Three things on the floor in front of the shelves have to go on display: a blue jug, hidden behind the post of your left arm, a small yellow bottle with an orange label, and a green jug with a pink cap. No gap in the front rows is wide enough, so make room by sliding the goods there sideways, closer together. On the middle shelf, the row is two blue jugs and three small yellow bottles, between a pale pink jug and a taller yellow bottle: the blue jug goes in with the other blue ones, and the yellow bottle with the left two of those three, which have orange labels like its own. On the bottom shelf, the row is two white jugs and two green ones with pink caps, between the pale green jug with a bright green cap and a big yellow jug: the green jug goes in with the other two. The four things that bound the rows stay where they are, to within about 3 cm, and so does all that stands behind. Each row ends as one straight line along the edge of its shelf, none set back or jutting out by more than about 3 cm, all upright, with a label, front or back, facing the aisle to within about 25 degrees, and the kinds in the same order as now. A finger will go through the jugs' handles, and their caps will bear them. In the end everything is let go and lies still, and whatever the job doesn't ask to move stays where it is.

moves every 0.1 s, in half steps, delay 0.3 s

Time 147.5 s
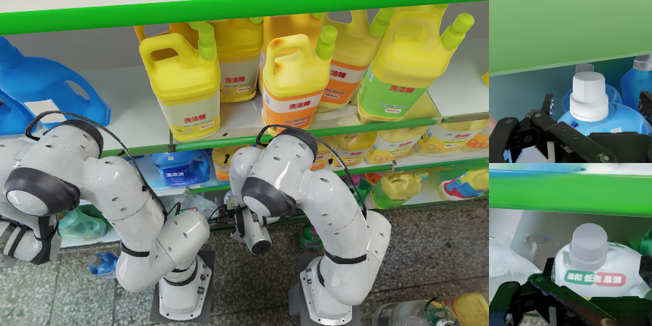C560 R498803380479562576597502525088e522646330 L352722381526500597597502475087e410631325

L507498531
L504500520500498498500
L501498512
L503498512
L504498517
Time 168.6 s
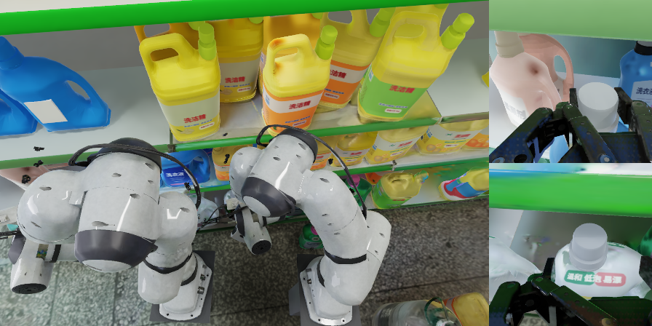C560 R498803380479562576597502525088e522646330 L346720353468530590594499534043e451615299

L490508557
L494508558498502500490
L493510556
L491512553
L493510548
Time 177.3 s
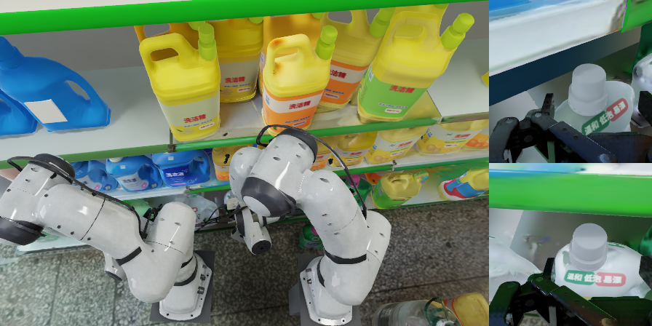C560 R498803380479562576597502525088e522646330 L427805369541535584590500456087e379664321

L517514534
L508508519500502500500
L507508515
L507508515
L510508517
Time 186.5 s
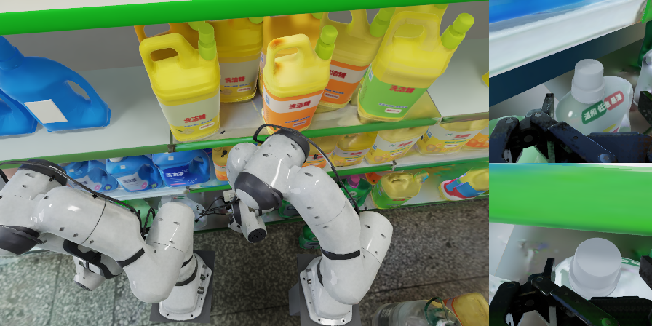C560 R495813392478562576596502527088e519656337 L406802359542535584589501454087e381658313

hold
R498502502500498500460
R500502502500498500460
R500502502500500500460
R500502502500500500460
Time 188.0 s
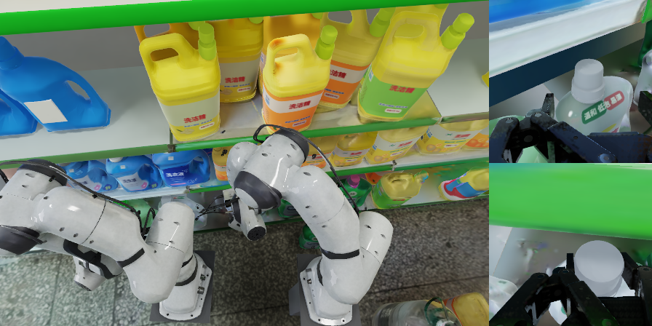C560 R495814394478563575596501527051e519658338 L406802359542535584589501454087e381658313

R436480498
R434482500
R436480502504502502490
R436480502
R455480504
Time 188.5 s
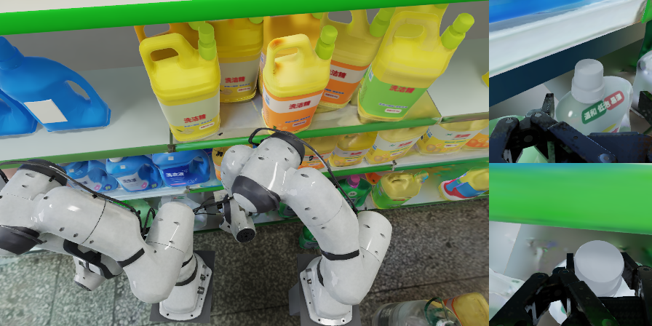C560 R485814391480563575597501526051e517658336 L406802359542535584589501454087e381658313

R459480504
R465480505504502500490
R467480505
R463482505
R469482505
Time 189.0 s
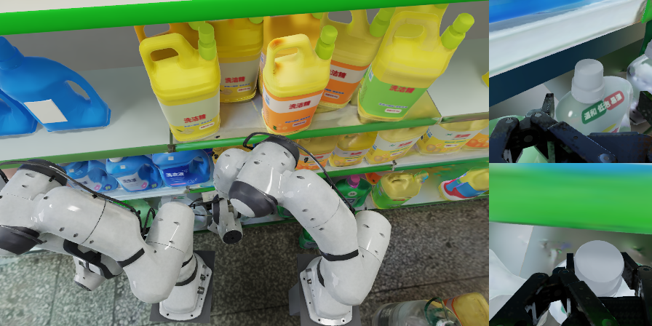C560 R475814390481563575597501524051e514660334 L406802359542535584589501454087e381658313

R477480506
R479480506
R480480504
R485486507
R491492507
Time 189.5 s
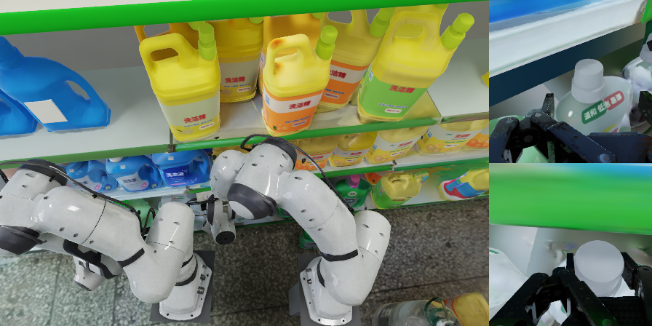C560 R470814390481563575597501524051e513661334 L406802359542535584589501454087e381658313

R495496508
R499500506
R499502506
R500502504502500500537
R500502502502502500537
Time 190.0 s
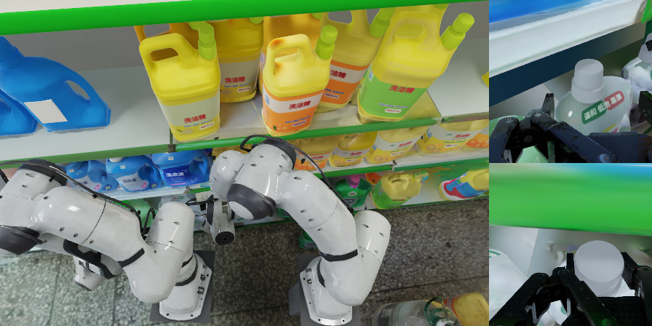C560 R469814390481563576597501524051e513662334 L406802359542535584589501454087e381658313

R500502502502502500537
R500500500500500500530
R502496500500500500521
R502496502500500500512
hold
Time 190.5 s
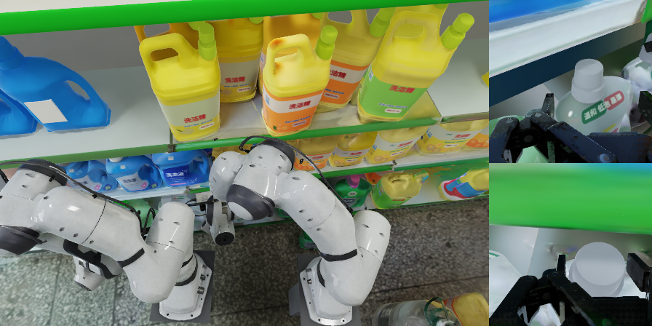C560 R469815390481562576597501523071e513663334 L406802359542535584589501454087e381658313

hold
hold
R504488484
R505478470
R512462457502498500500
R517454453504498502500
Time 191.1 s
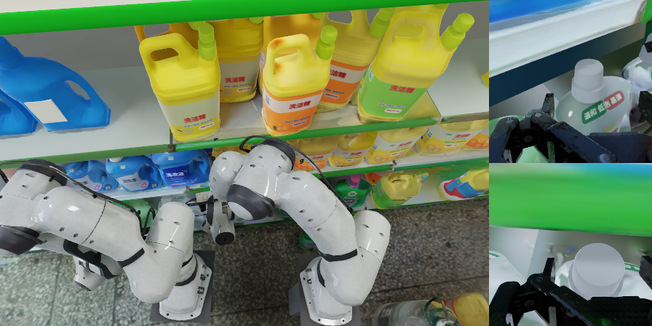C560 R469814390481562576597501523088e513662333 L406802359542535584589501454087e381658313

R539460470508502505500
R554466485514504505500
R566484502516506506500
R566492506516508506500
R565498512514510503500
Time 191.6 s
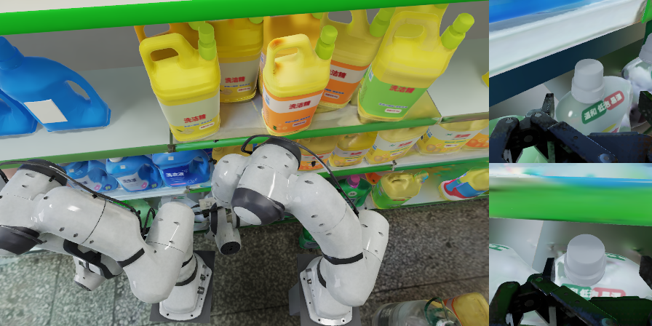C560 R475805382480559578597502523088e515653328 L406802359542535584589501454087e381658313

R565502512514510503500
R565502512514512503500
R567502511516512504500
R566502508516512502500
R566504506514514501500
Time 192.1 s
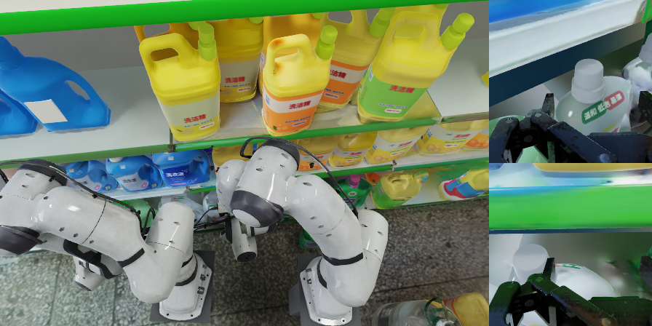C560 R493803384485547587599503515088e514654327 L406802359542535584589501454087e381658313

R568502507514516499500
R566500506514516499500
R568502503514516499500
R566502500514518499500
R566500500514520497500
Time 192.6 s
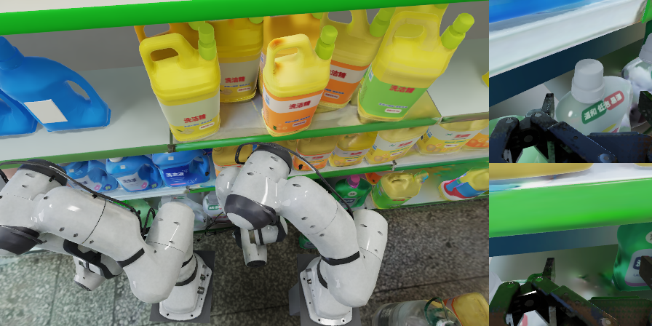C560 R511803387497535594600503502088e511661328 L406802359542535584589501454087e381658313

R564500498512520497500
R567500496512522497500
R569498495513522495500
R567498492513524495500
R563496492513524495500
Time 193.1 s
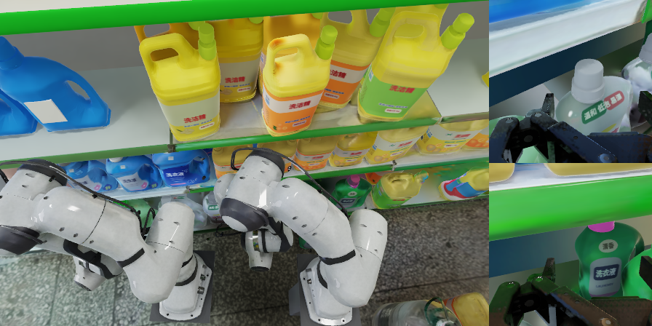C560 R530803387514524596599502485088e507668329 L406802359542535584589501454087e381658313

R537498495508516497500
R528498497506514497500
R535494495506516497500e506512517
R539494496506516497500
R526498497504512498500
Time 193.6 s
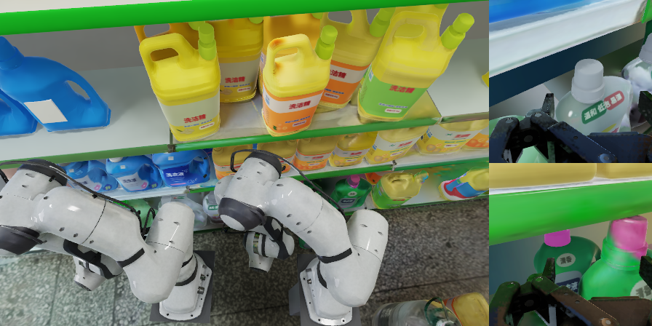C560 R545802385533514594594501467088e507674332 L406802359542535584589501454087e381658313

R520498498504510498500
R514496497504508498500
R514498497504506496500
R514500497504506498500
R514500497502508498500
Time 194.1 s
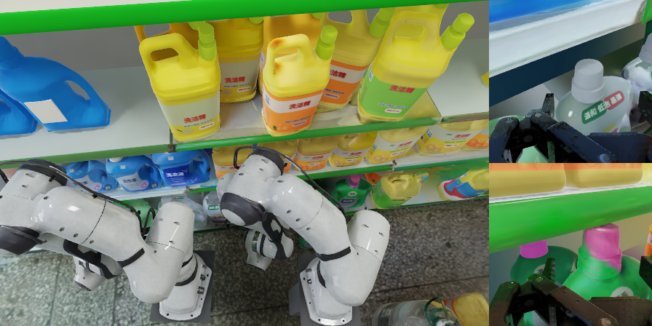C560 R552800385543509590590501456088e508676335 L406802359542535584589501454087e381658313

R514498499502508498500
R510498499502506498500
R504500500
hold
hold
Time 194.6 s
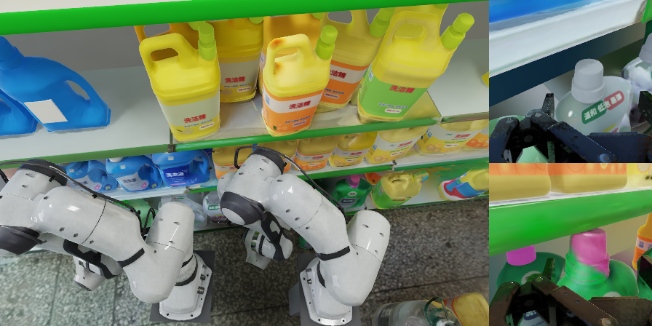C560 R556799384549506587587500451088e508677336 L406802359542535584589501454087e381658313

hold
R508502517502498498500
R517502536
R523504548502494498500
R522506546500492500500
R517506536502492500500
R510504521
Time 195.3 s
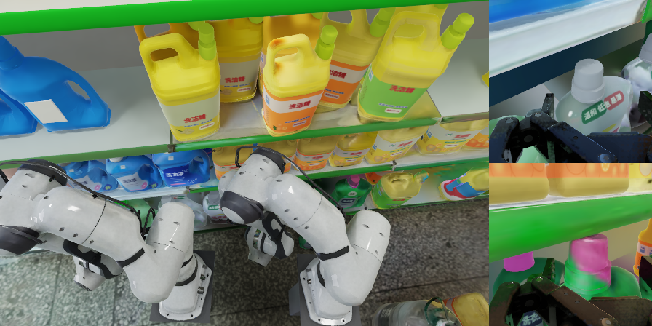C560 R559799388548503588588500452088e508678337 L406802359542535584589501454087e381658313

R506502519500496500500
R506502519498494502500
R510502519498494502500
R507502515500494500500
R503502510
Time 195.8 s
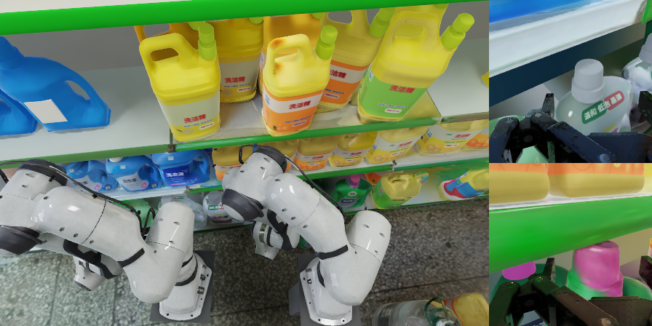C560 R562799396544502590590500456088e509681339 L406802359542535584589501454087e381658313

R503502510500496500500
R505502515500496502500
R503500512
R503502506500498500500
R500502502
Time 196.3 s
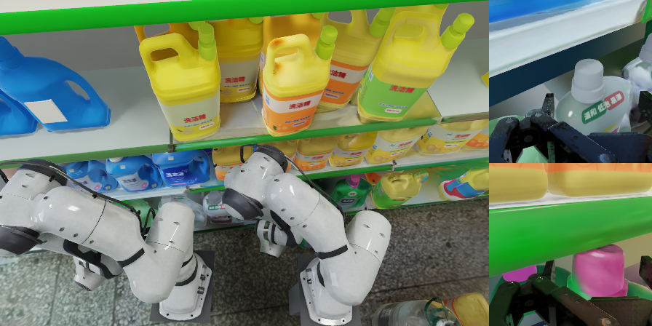C560 R563799399540503592592500460088e510681340 L406802359542535584589501454087e381658313

R502500504500498500460
R500500504500498500460
R500500502500498500460
R500500500500498500460
R500500500500498500460
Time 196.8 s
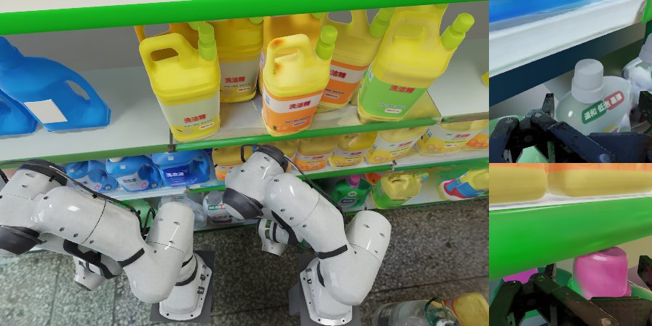C560 R564800400539502592592500461086e510682341 L406802359542535584589501454087e381658313

R500500500500500500460
R500500502500500500460
R500500502500500500460
R502500502500500500460
R504500502
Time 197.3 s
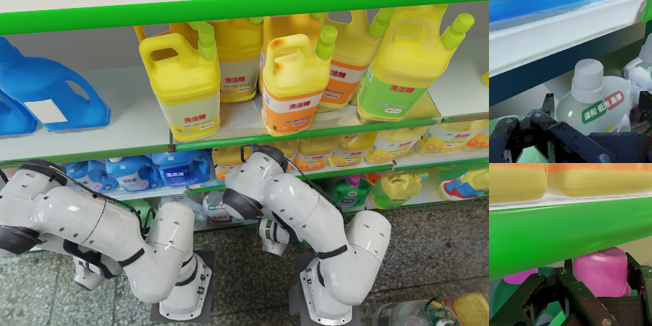C560 R564800401538503592592500462054e510682340 L406802359542535584589501454087e381658313

R514500503
R524500502
R536500503
R546500502
R552502503
R552502503
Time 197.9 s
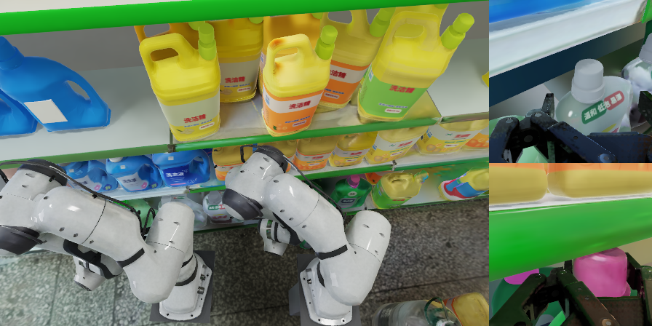C560 R564799401537503593593500463054e510682340 L406802359542535584589501454087e381658313

R538502500
R534500497
R532500497
R534500497
R534500497
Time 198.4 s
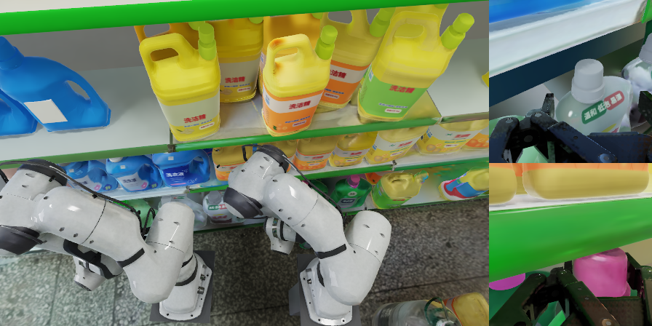C560 R571800402537502593593500463054e511684342 L406802359542535584589501454087e381658313

R532500497
R520500496
R513500495
R505500494
R505500494500504500534
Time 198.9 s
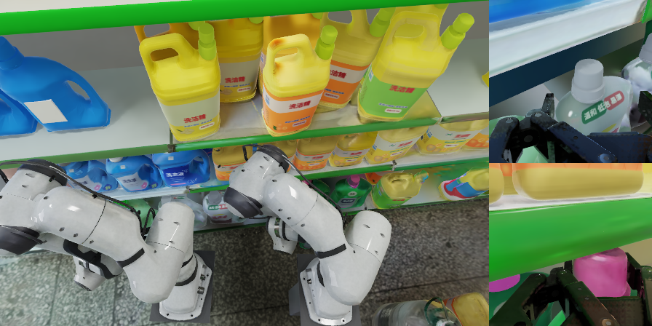C560 R573800403537502593593500463054e511684343 L406802359542535584589501454087e381658313

R505498494498504500534
R505498494498502500534
R502498496500502500526
R502500498500500500517
R502502496500500500508
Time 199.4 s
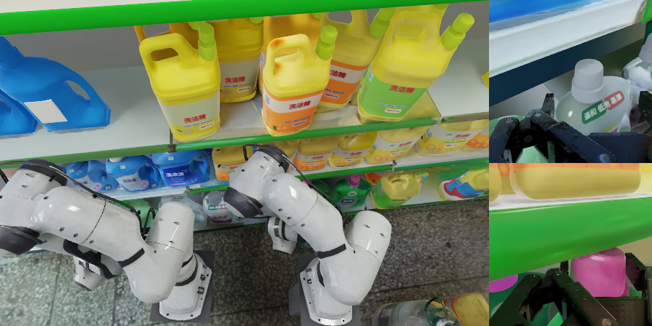C560 R574799402538503592593500462066e511684343 L406802359542535584589501454087e381658313

hold
hold
hold
hold
R495498487500510500500
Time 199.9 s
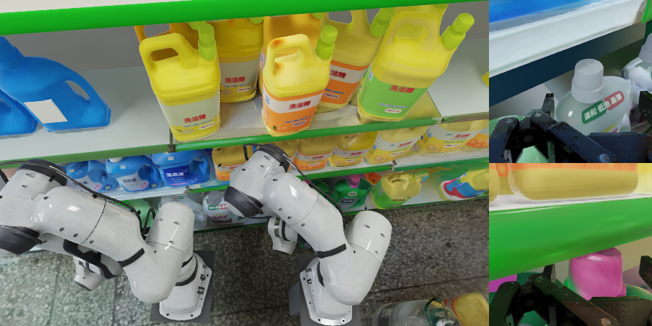C560 R574799402538503592592500462088e511684343 L406802359542535584589501454087e381658313

R493498473500520500500
R480498456500532500500
R475498445498536500500
R474504439498532500500
R476508439500528502500
R489528447500522502500
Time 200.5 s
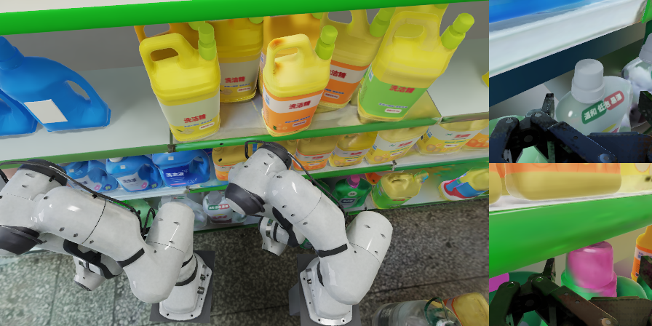C560 R572799395553503585585501447088e512681343 L406802359542535584589501454087e381658313

R492546455498518502500
R503560466498510504500
R503564470498506504500
R504562474498504504500
R505562472498504504500
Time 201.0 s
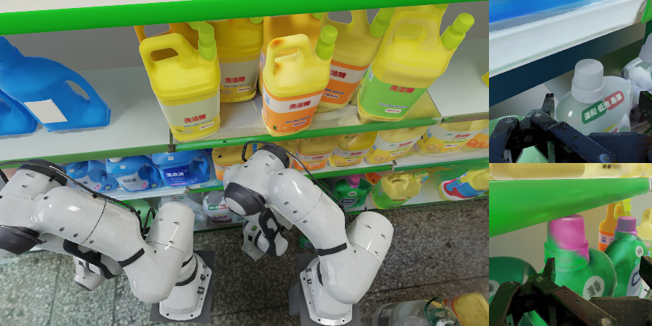C560 R568806382569506572572501431088e511684343 L406802359542535584589501454087e381658313

R507562471497502506500
R509560469497502506500
R515558471498502504500
R519558474498504502500
R525556472498504502500
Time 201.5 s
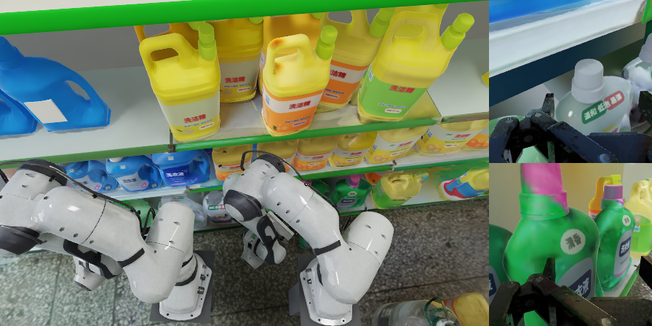C560 R570822374571510570570503429088e510697343 L406802359542535584589501454087e381658313

R527556472498506504500
R527554470496508504500
R525552472496508502500
R514530483
R510524481500504500500
